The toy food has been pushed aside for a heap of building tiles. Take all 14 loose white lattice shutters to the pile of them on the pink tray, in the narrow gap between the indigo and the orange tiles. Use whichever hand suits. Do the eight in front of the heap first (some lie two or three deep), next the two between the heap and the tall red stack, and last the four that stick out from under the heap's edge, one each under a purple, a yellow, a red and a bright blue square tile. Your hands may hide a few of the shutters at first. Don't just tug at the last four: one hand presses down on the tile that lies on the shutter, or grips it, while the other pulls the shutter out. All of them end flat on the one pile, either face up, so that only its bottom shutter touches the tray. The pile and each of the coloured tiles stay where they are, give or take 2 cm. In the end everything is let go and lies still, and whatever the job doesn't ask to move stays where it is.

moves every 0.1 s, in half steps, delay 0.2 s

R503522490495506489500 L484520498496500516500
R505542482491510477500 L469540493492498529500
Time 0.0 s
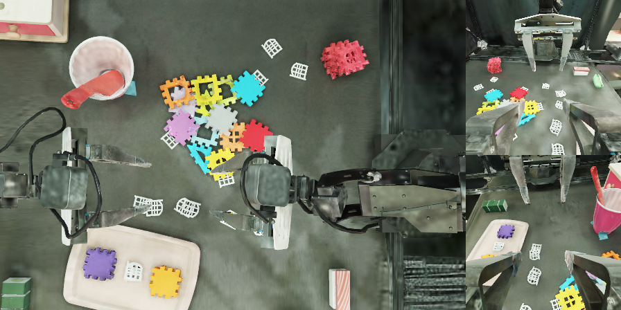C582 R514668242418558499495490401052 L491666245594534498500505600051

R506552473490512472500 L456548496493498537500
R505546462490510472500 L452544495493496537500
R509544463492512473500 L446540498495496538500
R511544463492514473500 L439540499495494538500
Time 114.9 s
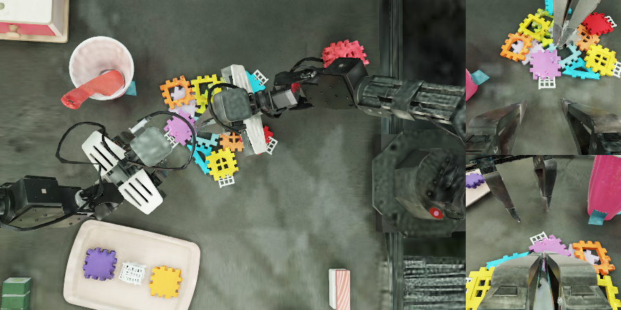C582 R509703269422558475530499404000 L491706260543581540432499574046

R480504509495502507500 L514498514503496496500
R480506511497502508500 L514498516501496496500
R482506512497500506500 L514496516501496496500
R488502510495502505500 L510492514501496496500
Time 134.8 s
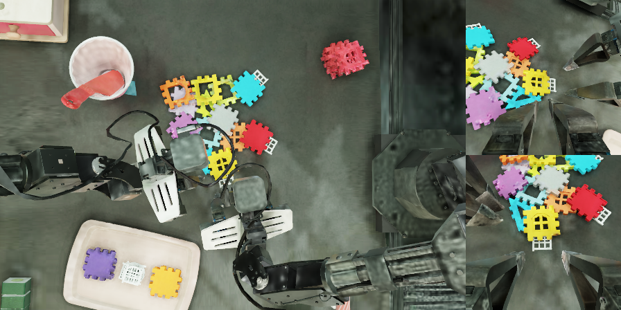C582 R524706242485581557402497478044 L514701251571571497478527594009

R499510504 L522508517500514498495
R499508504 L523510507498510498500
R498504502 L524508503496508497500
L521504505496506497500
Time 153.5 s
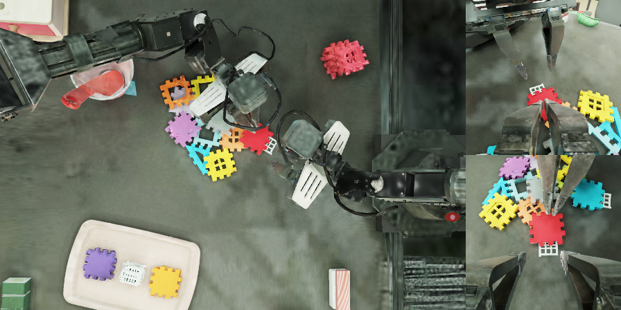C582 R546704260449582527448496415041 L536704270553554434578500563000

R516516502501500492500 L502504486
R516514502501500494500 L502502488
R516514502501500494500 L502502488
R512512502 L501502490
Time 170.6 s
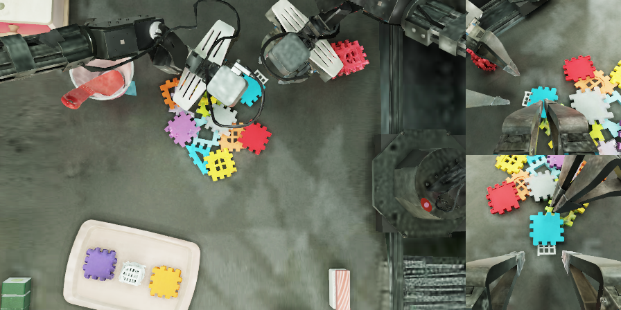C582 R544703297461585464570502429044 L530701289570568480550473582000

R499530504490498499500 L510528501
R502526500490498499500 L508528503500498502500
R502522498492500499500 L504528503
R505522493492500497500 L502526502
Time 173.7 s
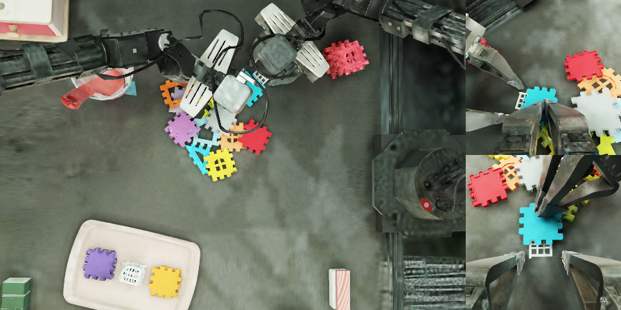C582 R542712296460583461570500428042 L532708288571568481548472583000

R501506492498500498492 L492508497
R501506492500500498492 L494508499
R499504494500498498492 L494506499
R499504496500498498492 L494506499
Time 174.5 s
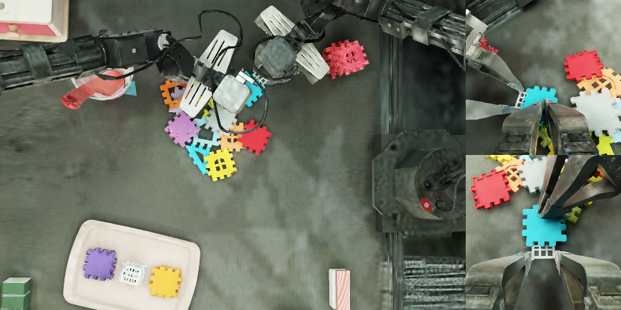C582 R542712295461583460570499429027 L532709288571568482548473583000

R500504498500498498506 L498504500
R501506496 L498504500
R501504496 L498504500
R501504496 L498504500
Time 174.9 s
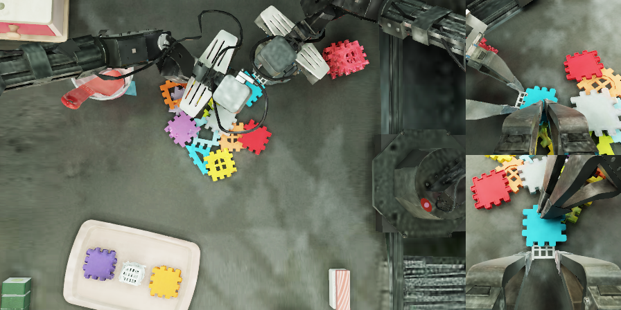C582 R542712295461583460570499429027 L532709288571568482548472583000

R501504496 L498504500
R501504496 L498504498
R501504496 L498504500
R501504496 L498504500
R501504496 L498506500
R501504496 L498504500
R501504496
R501504496 L498504500
R501504496 L498504500
R501504496 L498504500
R501502496 L498508500
R500500498 L498510500
R506498503 L498510500
R509498507 L498510500
R514496512 L498510500
R518496519 L498510500
R521496523 L498510498
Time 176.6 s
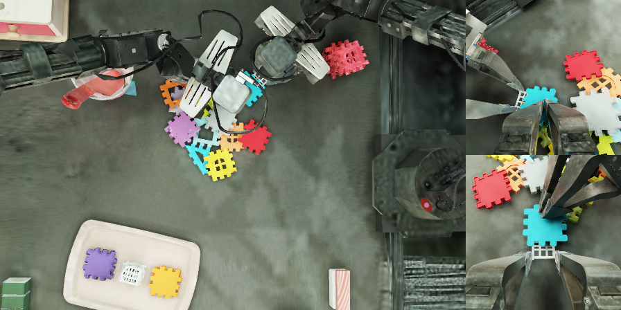C582 R543712295462583459571498429027 L532709288571568481548472583000

R522496529 L498510500
R520492531 L498510500
R516490529 L496510499
R513482524 L504494503
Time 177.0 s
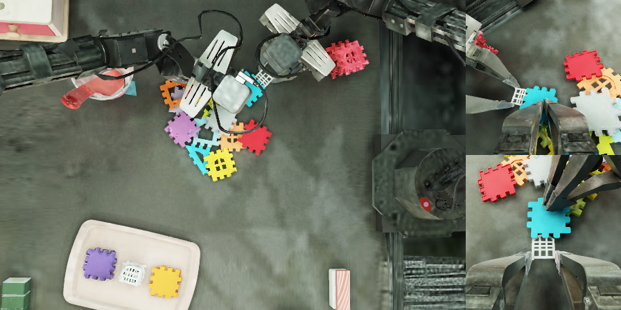C582 R546712297463583459571497430027 L532709288571568481548472583000

R507476519 L512480504
R504474517 L514476504
R501460520503504505500 L516450504
R501446522505504505500 L516428502
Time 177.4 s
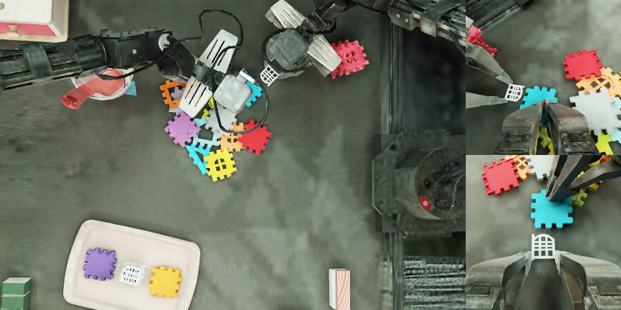C582 R548710298464583458572496430027 L531709288568570481549475583000

R501454522506504503500 L518432503503500494500
R499468518506502503500 L521438505503500490500
R497478518506502503500 L521448505503498490500
R498482516 L522452503503498490500
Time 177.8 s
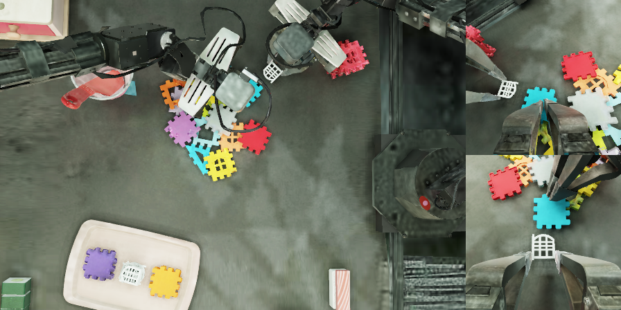C582 R548707299463583458571496430027 L531706288567572480550476583000

R498482516504504503500 L521452505503498490500
R498482516504504503500 L522454503501498490500
R498486514 L518464503501498492500
R499492508 L510478501
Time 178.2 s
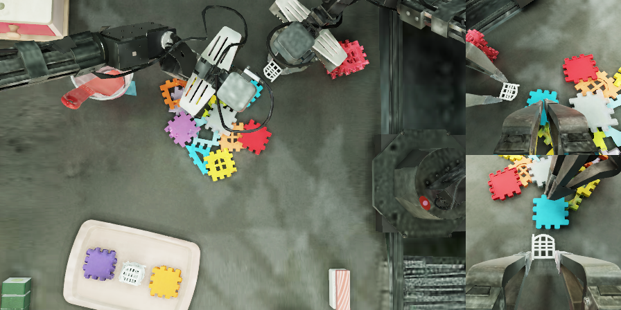C582 R548705300462583459571498429027 L533702288569570481550474583000

R499496504 L506488501
L502494500
L502496502
hold
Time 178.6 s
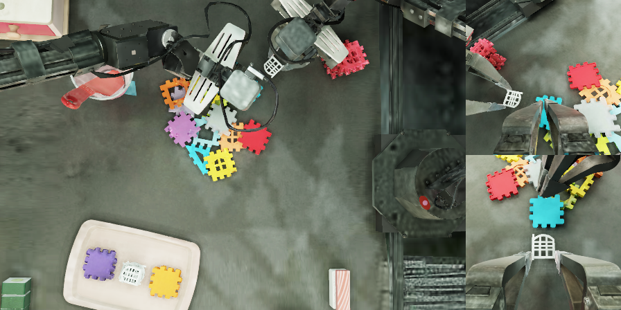C582 R548704301462583460570498429027 L534700288570569482549473583000

hold
L498504500
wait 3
R485494478500504500500 L476486486499500504500
R470488453500510500500 L454472471497500508500
R471490447500508500500 L454476469497500510500
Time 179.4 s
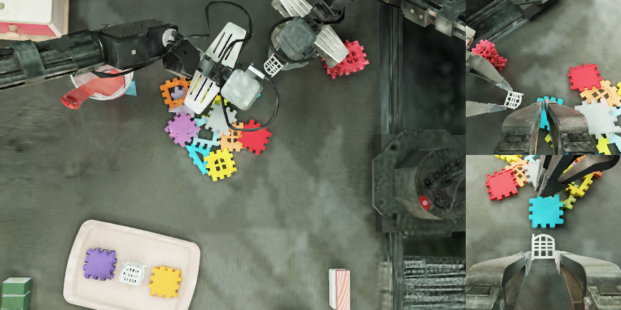C582 R547704301461583461569498428027 L533699288570569482548473583000

R466494439500508500500 L449476462496500512509
R467500435498514500500 L441476459496500516509
R464500430498516500500 L434472456497500518507
R464502428498516500500 L432474456497500518518
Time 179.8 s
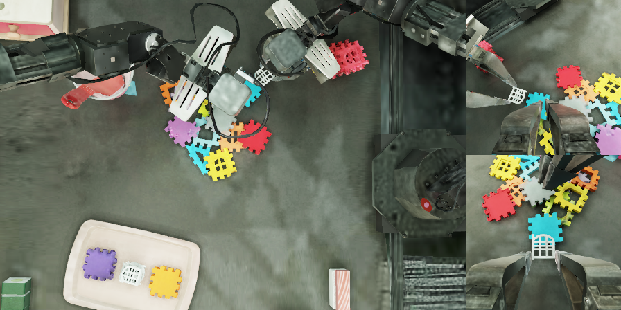C582 R541701293457583465562499422027 L525692283566572481548478585007

R466502428498516498500 L432474454497500518518
R466502430498516498500 L430474455495500518510
R466502430500516498500 L430478454495500520518
R466504430500516498500 L430480455495498520517
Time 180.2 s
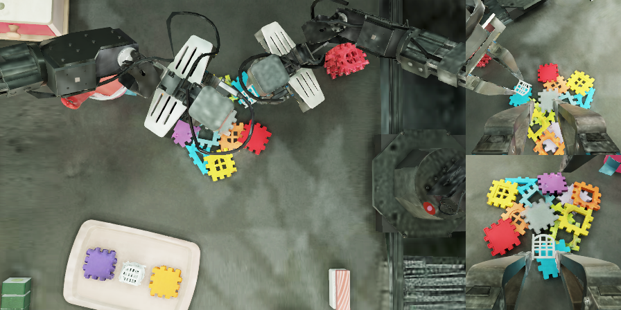C582 R534700282453583470553499415027 L514684275560577480548485586025

R468504429500516500500 L430480455497500520509
R468504431498516500500 L430480455497500520510
R468504431498516498500 L429480457497500520509
R469504433500516498500 L431482458495500520505
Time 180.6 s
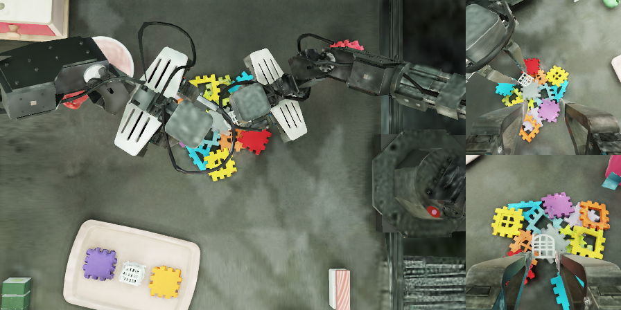C582 R527699271449583475543499409027 L503676268553582479547492588045

R466504428500516498500 L431484458495500518500
R462504424500518498500 L433484458495500518500
R471506435502514498500 L446490466498500514500
R469504437504514499500 L466506481500502512500
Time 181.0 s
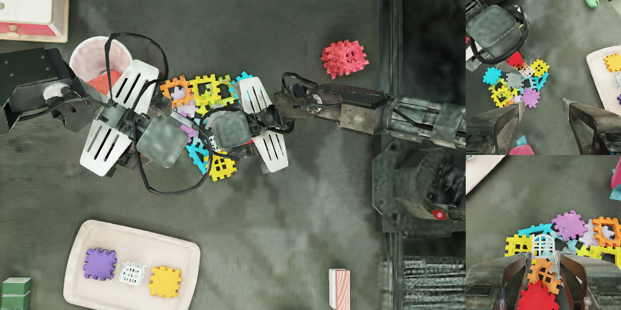C582 R519698258447583481529497404027 L491668260547585477546499589050

R463502434504516499500 L483520491499502508500
R464500440504510501500 L492524499499502506500
R460502438506508501500 L494524499499502506500
R459506435504514499500 L496524499499502506500
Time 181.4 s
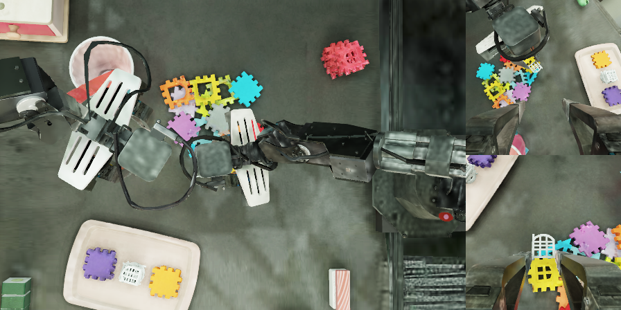C582 R513697248446583487516496401027 L488666258545586477546500589050

R462508438506508499500 L494522499
R461506436508506501500 L494522499
R457506435508510501500 L498518502
R460506438508506501500 L500512502
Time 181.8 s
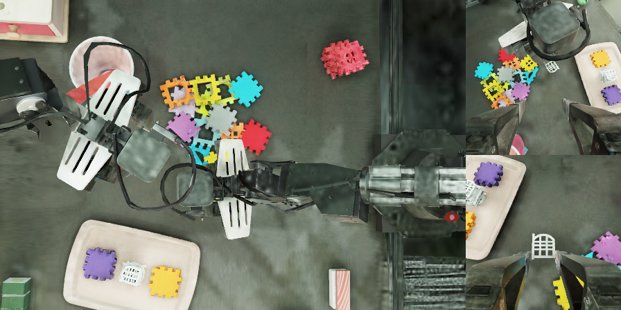C582 R506696238445583494501494400027 L488668258544587476547500588050

R461506434508504499500 L500506502
R457506431506508499500
R462508438506508499500
R461508432506508499500
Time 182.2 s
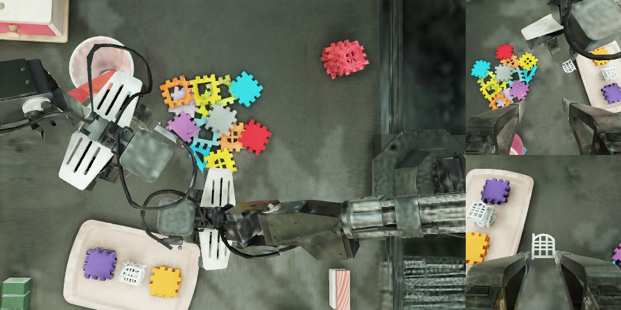C582 R499695228445583501491495401027 L488669258543587476547501588050

R458504429506512499500
R463506434504510501500
R465506432504508501500
R465506436504510501500
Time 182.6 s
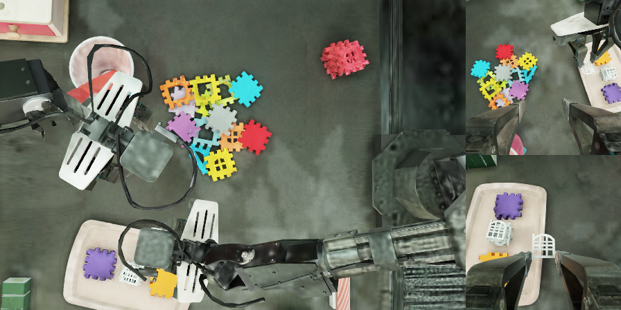C582 R493694217446584507481496402027 L488669258543587476547501588050

R466506441504510499500
R475506452504504499500
R479512461504502501500
R483520467
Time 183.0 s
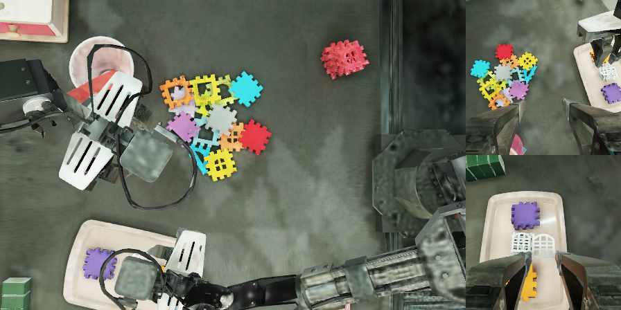C582 R488694210447584512474497404027 L488669258543587476547501588050

R486522470502500500500
R488518470
R490516474502498500500
R491514477
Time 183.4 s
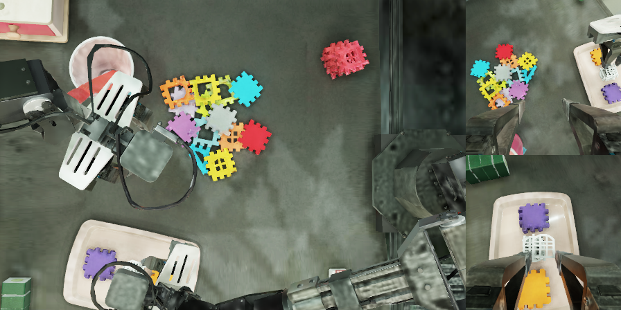C582 R485696207447584514470497405027 L488669258543587476547501588050

R495516479
R496520485
R498520488
R498516486
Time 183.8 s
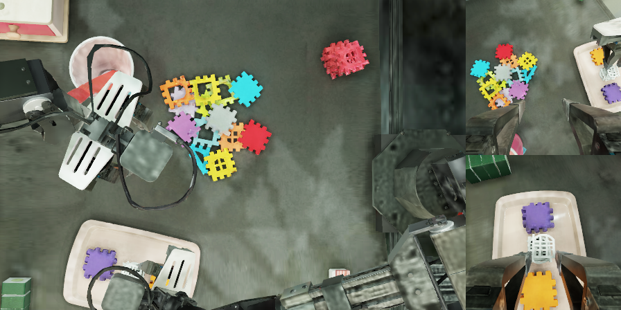C582 R485698206448584514469497405027 L488669258543587476547501588050

R500512488
R500510488
R500510488
R500510486
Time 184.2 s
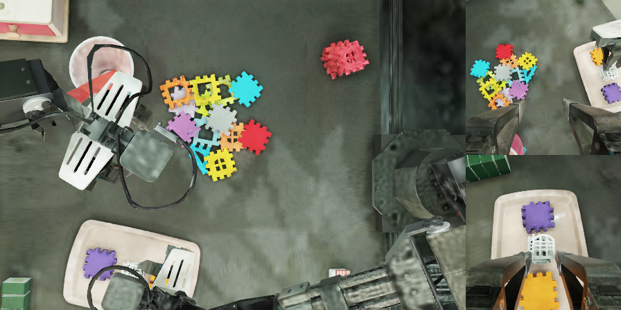C582 R484699206448584514469497405027 L488669258543587476547501588050

R500508488
R500506488
R499502494
hold
hold
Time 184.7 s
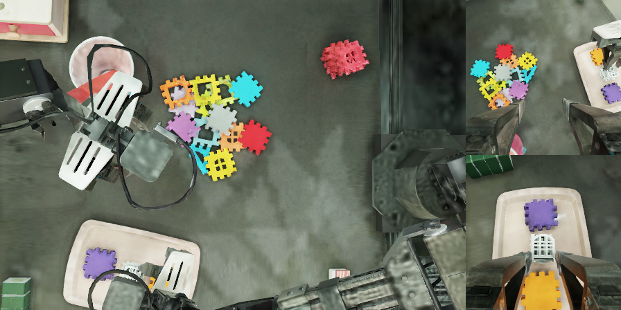C582 R484700204447584514471498404027 L488669258543587476547501588050

hold
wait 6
R500500500500500500514
R500500498500502500508
hold
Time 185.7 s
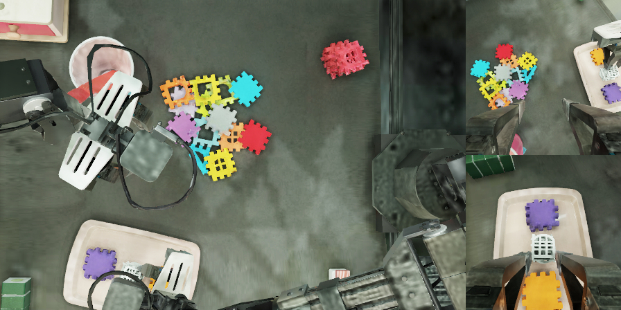C582 R484700204447584514472498404031 L488669258543587476547501588050

hold
hold
hold
hold
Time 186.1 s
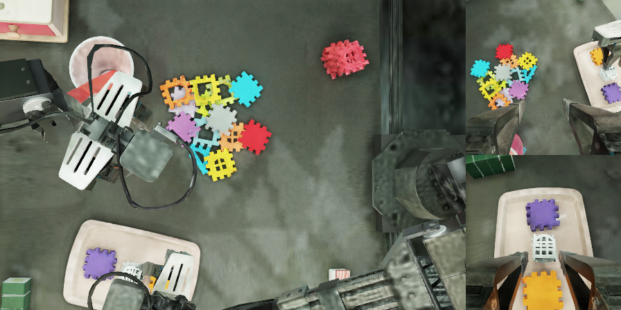C582 R484700204447584514471498404036 L488669258543587476547501588050

R507482507500498498500
R512458512501496496500
R533446525499494494500
R545436539497494495500
R556442548497494495500
R561450555497496493500
